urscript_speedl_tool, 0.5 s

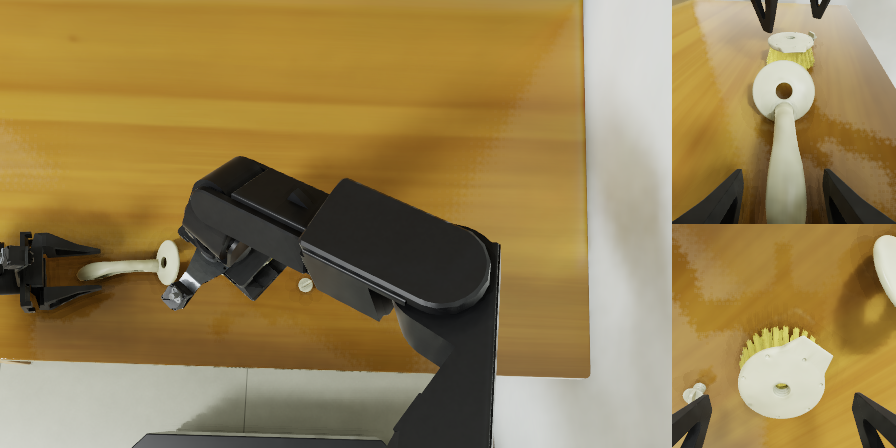R -132 947 202, 0 100 -1, -75 1 66, 89. L -343 989 193, 95 29 11, 12 0 -99, 49. Camera 1019, 0 97 25, 100 0 0

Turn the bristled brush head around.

speedl(in_tool([-0.002, -0.001, 0.000, 0.00, 0.00, 0.01]), a=5) # right
rq_move(26) # right
speedl(in_tool([0.000, 0.000, 0.000, 0.00, 0.00, 0.00]), a=5) # left
rq_move(128) # left
